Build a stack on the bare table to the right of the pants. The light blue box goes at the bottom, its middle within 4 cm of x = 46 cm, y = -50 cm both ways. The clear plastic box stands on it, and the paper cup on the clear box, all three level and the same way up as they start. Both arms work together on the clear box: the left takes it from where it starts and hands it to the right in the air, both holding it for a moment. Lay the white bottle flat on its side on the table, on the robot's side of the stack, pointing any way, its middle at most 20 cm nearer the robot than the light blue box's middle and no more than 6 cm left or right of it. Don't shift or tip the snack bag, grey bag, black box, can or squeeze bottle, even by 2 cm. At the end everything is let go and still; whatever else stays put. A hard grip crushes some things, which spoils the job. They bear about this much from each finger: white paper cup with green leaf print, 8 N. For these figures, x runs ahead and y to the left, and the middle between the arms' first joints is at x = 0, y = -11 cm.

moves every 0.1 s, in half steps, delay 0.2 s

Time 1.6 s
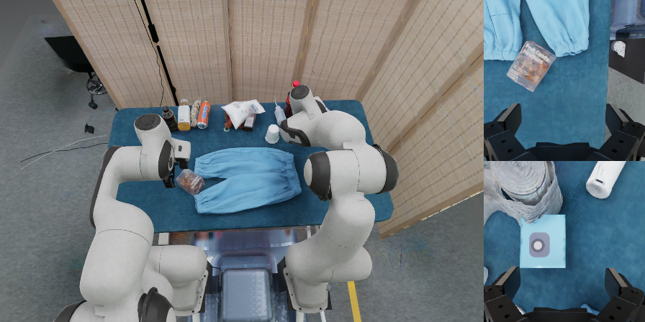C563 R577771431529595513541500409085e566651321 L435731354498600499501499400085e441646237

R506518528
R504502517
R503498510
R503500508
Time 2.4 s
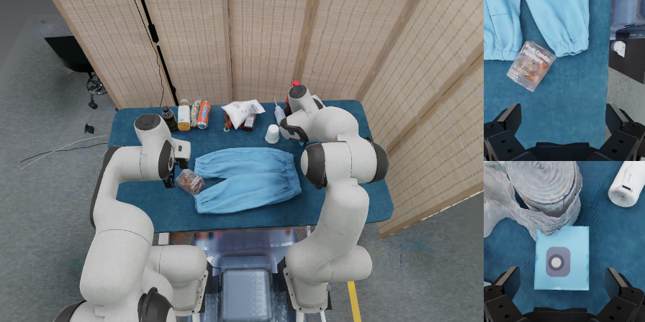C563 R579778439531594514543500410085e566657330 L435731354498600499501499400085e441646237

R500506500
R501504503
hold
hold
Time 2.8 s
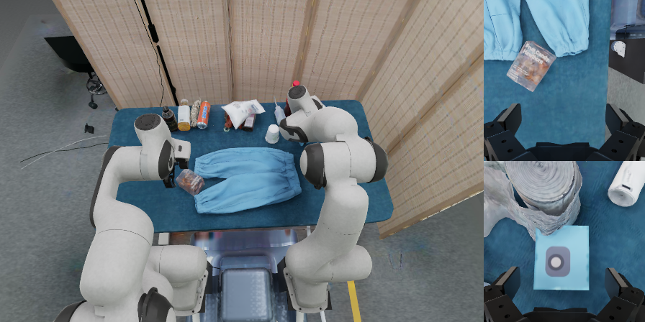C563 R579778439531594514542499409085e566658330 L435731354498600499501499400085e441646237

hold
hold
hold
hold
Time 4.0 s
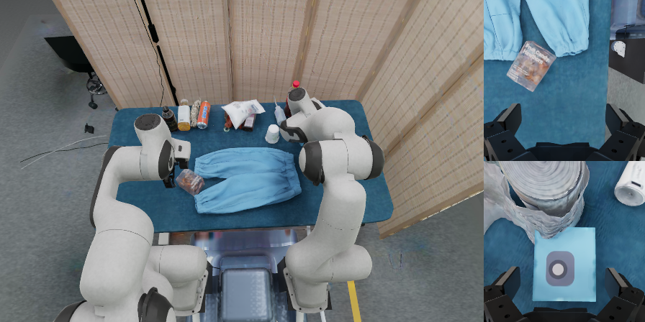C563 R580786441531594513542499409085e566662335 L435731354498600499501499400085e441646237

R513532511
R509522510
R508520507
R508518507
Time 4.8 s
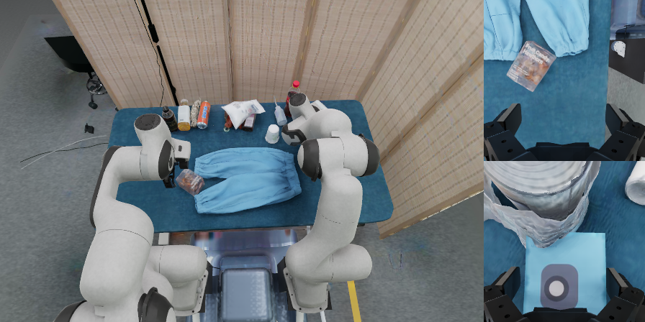C563 R583794442532594513542498409085e567667339 L435731354498600499501499400085e441646237

R505516498
R504510500
R503506499
hold
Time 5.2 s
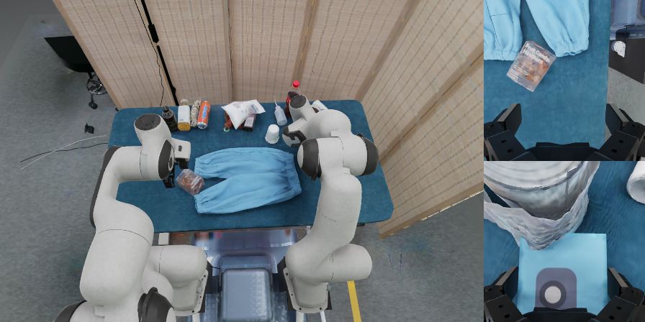C563 R584797442532594513542498409085e567668340 L435731354498600499501499400085e441646237

hold
R502498501501500503460
R502498501501500503460
R502498501501500503460
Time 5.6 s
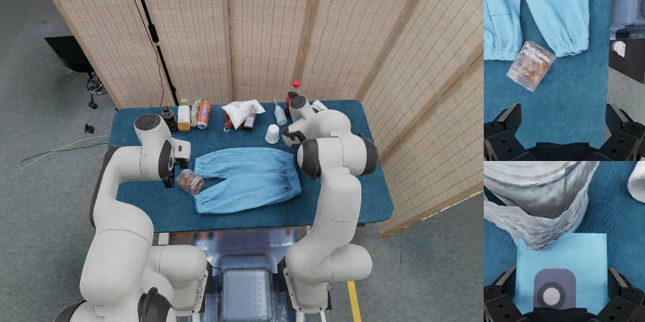C563 R584797442532594513542498409084e567668340 L435731354498600499501499400085e441646237

R503500499501500503460
R501502498501500503460
R500502496499500502460
R500502496499500502460
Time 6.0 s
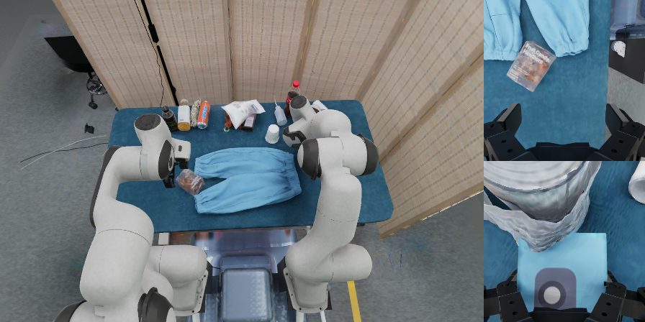C563 R584797442531594514542499409063e567668340 L435731354498600499501499400085e441646237

R498502495
R498502495
R498502495
R498502495
R498502495
R498502495
R498502495
R498502495
R498502495
R498502495
R498502495
R498502495
R477498481
R460492465
R446474451
R434456436
R451410432
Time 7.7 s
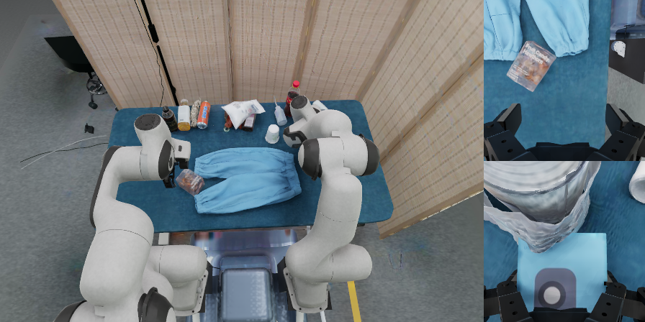C563 R583797442531594514542500409064e567667339 L435731354498600499501499400085e441646237

R474366434
R508338422500506496490
R533328403500514496490
R552366370498524499490
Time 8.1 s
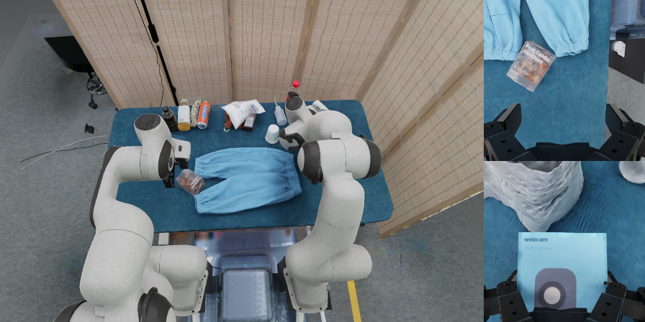C563 R576789436530594515543501410063e566661333 L435731354498600499501499400085e441646237

R565408345497534501490
R576454328497542503490
R578484322497546503490
R576502328497546503490
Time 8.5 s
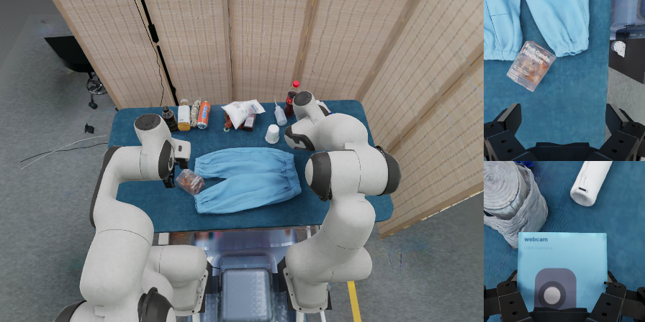C563 R585771423533594513533501406063e567648317 L435731354498600499501499400085e441646237

R573510337499546502490
R553534377502536501490 L495520513500512494500
R536558411503524499490 L492540527500524489500
R515580450503512499490 L486572548499542480500
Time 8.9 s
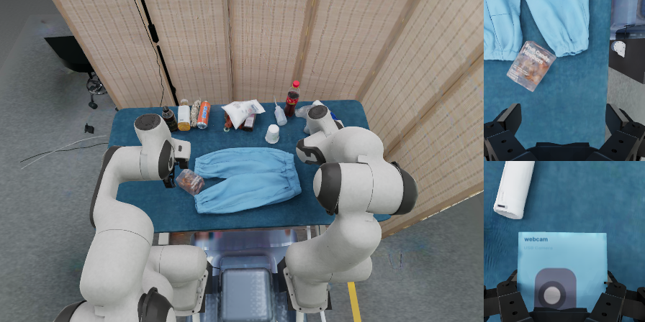C563 R597774400534594502511499401063e569643306 L435731354498600499501499400085e441646238

R503594475502506501490 L482604564495554473500
R498588495 L482626576491562469500
R500580504 L483638583487564467500
R505560508 L479642595483562472500
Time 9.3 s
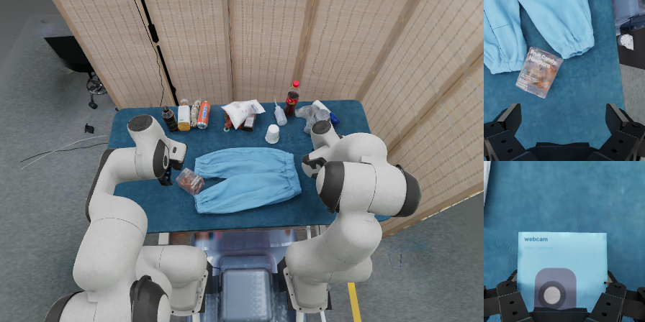C563 R600787390533594501503500400063e571644309 L432740360508600500477502403085e437642248

R510542514 L474642608483558476500
R510526519 L473626610487542484500
R510518519 L473612603488528491500
R508508518 L482578575493514497500
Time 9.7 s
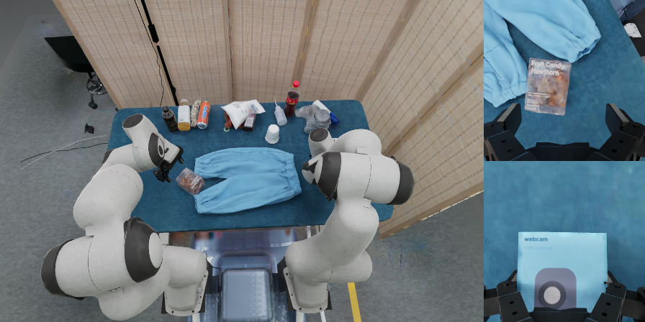C563 R599795389532595500503499400063e572647315 L430756370520598492452503412085e434638270

R509504516 L490546548496508499500
R508500514 L496520526
R508500514 L501504513
R508500514 L502500507
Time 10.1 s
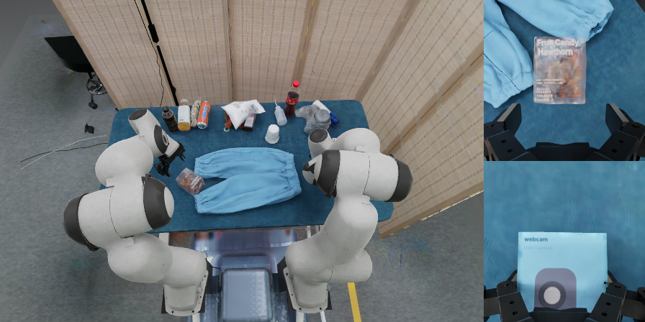C563 R599797389532595500503499400063e572649317 L427767380520597486445499416085e435639292

R508500514 L502500505
R506500513 L503502503
R503500510
R500500506
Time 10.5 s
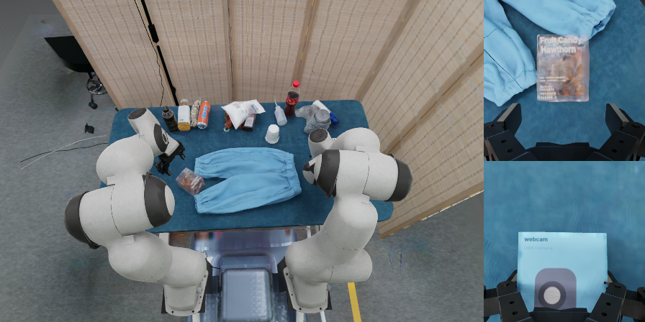C563 R600797390533594501503500400063e572649317 L426767381521597486445500417085e436639293

hold
hold
hold
L497504501
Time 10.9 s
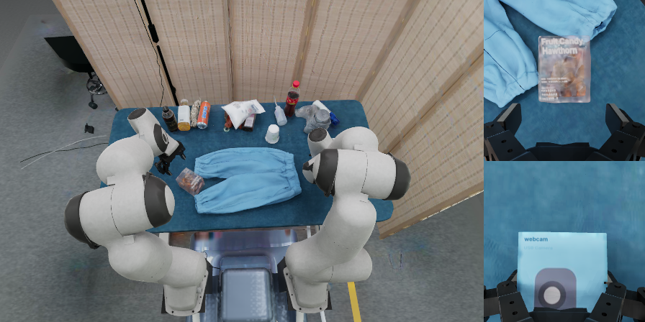C563 R600797391534594501503500400063e571649318 L427767381522597486444501417085e436640293

hold
hold
hold
hold
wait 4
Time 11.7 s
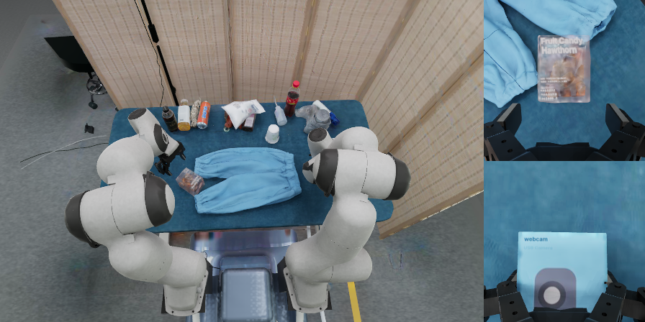C563 R600797391534594501503500400064e571649318 L427768381522597486444501417085e436640293

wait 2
R501500498500500500522 L506524496
R501500498500500500522 L511548494500496500500
R493482497500500500522 L512562490
R486462497500500500515 L516570485
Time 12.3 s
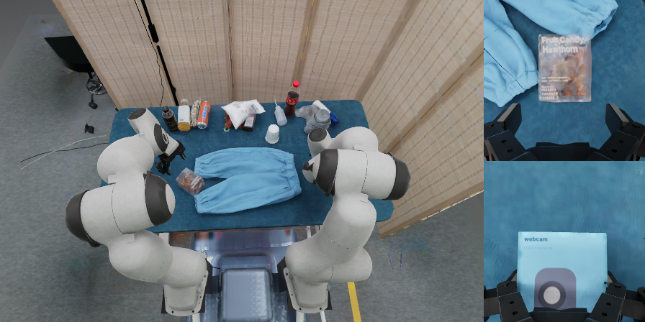C563 R600797391534594501503500400067e571649318 L427768381522597487445501417085e436640294

R481442499 L516560485
R477422500 L516548485
R479388498 L516536487
R484362496 L515532489
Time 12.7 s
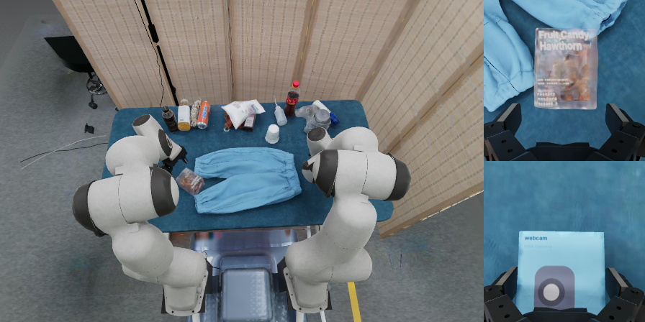C563 R600795391535594500503499400085e571648316 L428777381522597486446500416085e437641300

R517368522500500511500 L513520488
R549384546501500520500 L511512489
R581428574500502528500 L510506491
R609470597501502532500 L510502491
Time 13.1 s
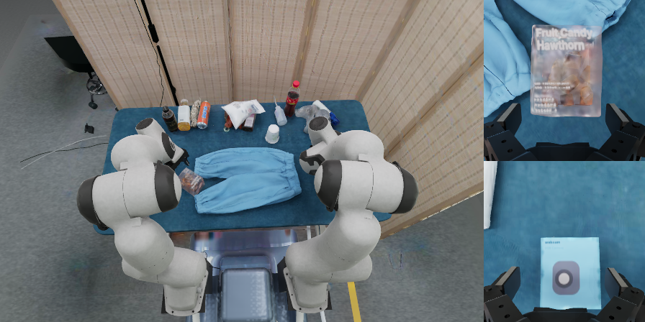C563 R600780394534594500501500400085e570644308 L429782380522597486446500416085e438642303

R623502611501504532500 L510502491
R624524624498504533500 L510500491
R621534632498502533500 L507498492
R614534640500502534500 L504496495
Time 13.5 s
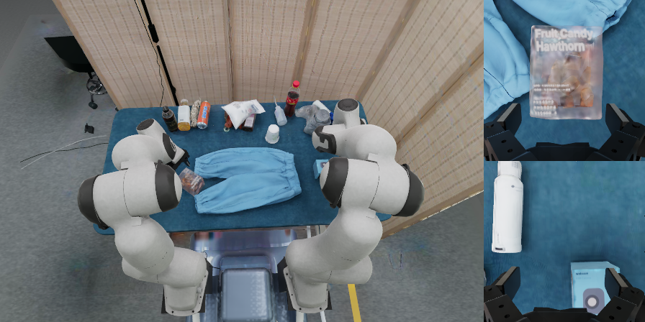C563 R617771407519598500497501400085e575647312 L429783380522597486446500416085e438643303

R596526629501500530500 L501494498
R580518616502500529500 L501492498
R547508584505498521500 L501492498
R519500557505496515500 L501492498
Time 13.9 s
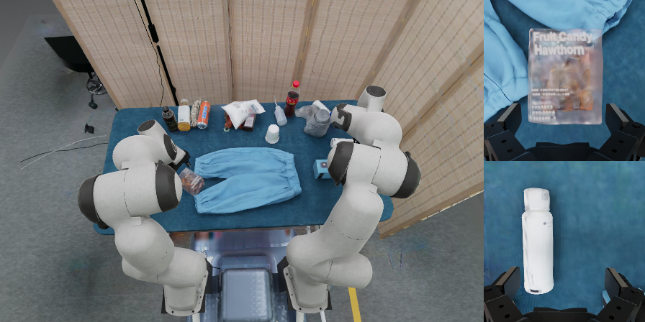C563 R634776422506600497494498400085e584658326 L430783379522597486446500416085e438643303

R500494534506496511500 L501492498
R490488522505496508500 L499494497
R490484515505496508500 L499496497
R493484512505496508500
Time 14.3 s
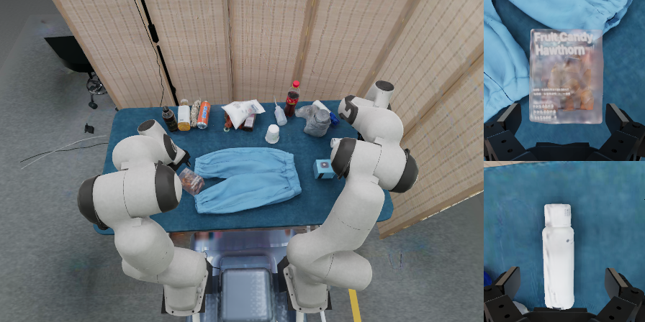C563 R637778427504600497494497400085e588664332 L430783379522597487446501416085e438642303

R496486509506496507500
R499490504504498506500
R500494500
R499498497
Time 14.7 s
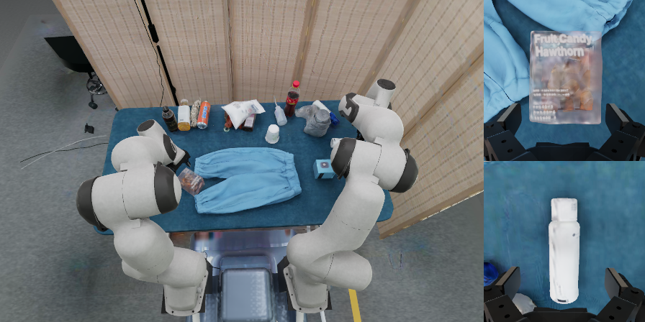C563 R636777430500600499495500400085e588664332 L430782379522597487446501416085e438642302

hold
R497498497
R497498497
hold
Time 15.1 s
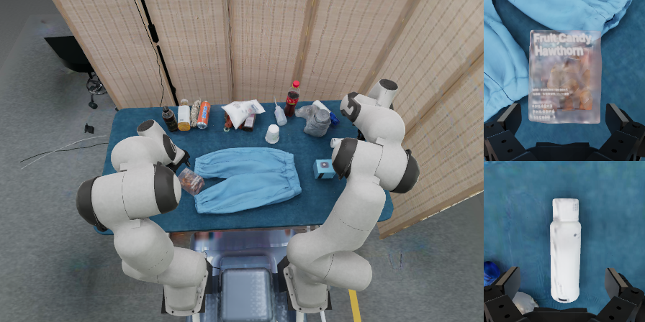C563 R636776429499600500495500400085e589664331 L430782379522597487446501416085e438642302

hold
hold
hold
hold
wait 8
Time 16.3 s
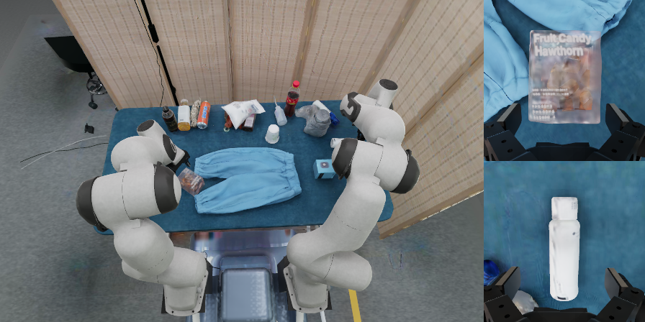C563 R636776429499600500495500400085e589664331 L430782379522597487446501416085e438642302

hold
R503520508501500498483 L502508501
R506540513501500498483 L502514501
R506560513501500498485 L504520501
R505578515 L504526501
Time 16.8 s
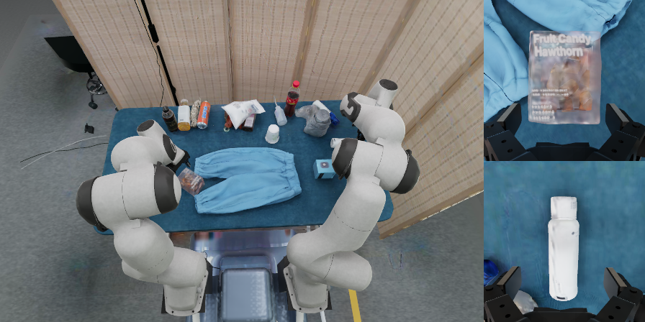C563 R636777428499600499495499400069e589664332 L430782379522597487446501416085e438642302

R505588515 L505532504
R502590516 L504538506
R502584516 L504542506
R502574518 L503544508
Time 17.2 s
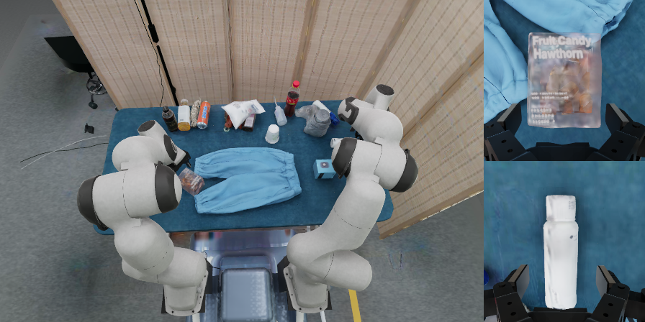C563 R636784428499600499495499400068e590666333 L431783378522596486446500416085e438642303

R504554519 L501538509
R502546518 L500536504
R503538520 L499534502
R503536520 L498532499
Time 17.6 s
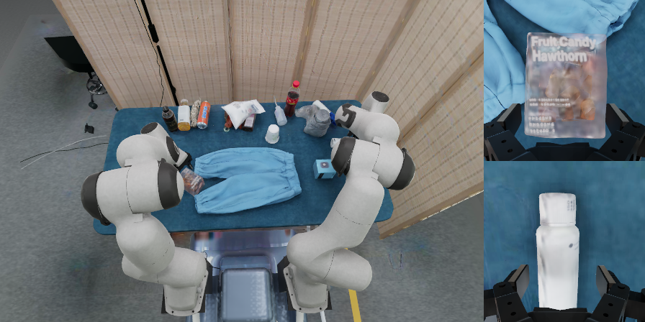C563 R636793427499600498495498400068e591670336 L432787378522596485447499415085e439644306

R501536520 L499530497
R500536517 L498526499
R501536515 L497522503
R499536513 L496518505
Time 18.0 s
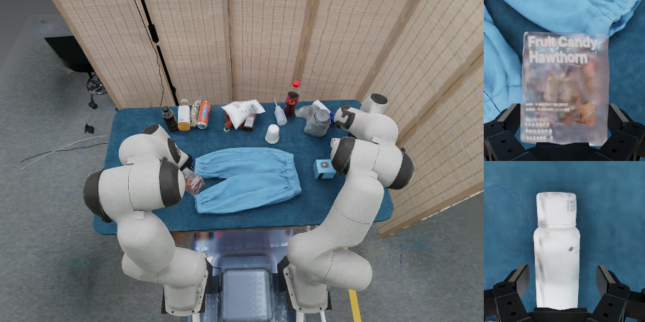C563 R636796427499600499495499400068e591671337 L432789377522596485447499415085e439644307

R498534512 L495516507
R498530512 L496516505
R499524515 L496516505
R500520517 L497516503
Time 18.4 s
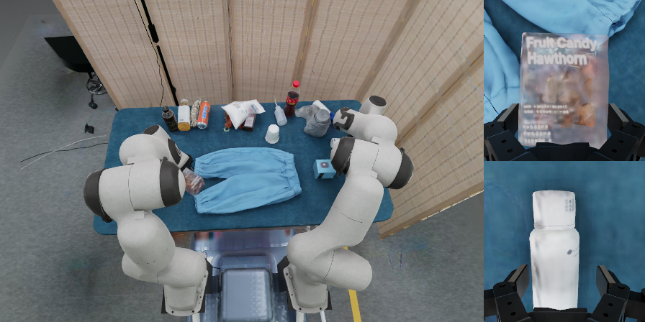C563 R636798427499600499495499400068e591672338 L432789377522596485447499415085e439644307

R500518517 L497512501
R500518517503498499460 L497508501500500500460
R500518517503498499460 L499502502500500500460
R501516515503498499460 L499498502500500500460
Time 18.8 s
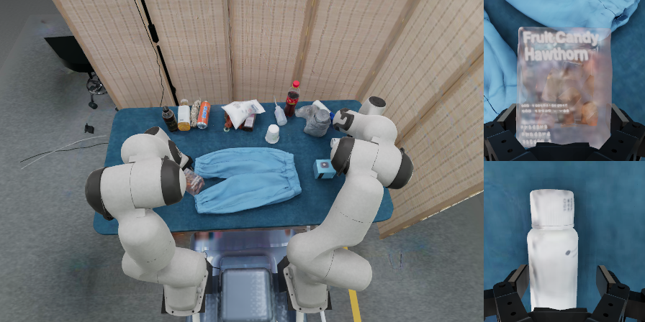C563 R635799427499600499495499400067e592672338 L432792377522597486446500416084e439645308

R502514511500498500460 L501496503500500500460
R502514511500500500460 L501496503500500500460
R502514511500500500460 L501496503500500500460
R502514511500500500460 L501496503
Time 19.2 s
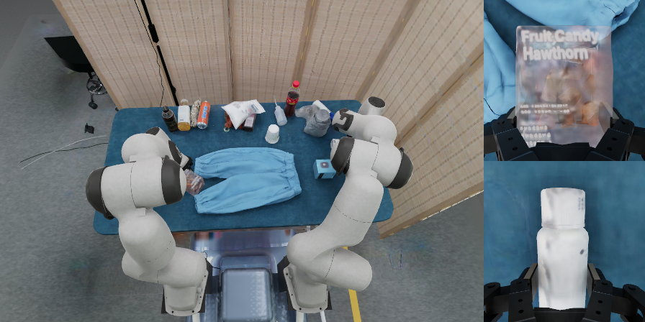C563 R635800427500600500495500400046e592673338 L432792377522597486446500416071e439645309

R501514509 L501496503
R501514509 L501496503
R501512509 L499496502
R501512509 L499496502
R501512509 L499496502
R501512509
R501512509
R501512509
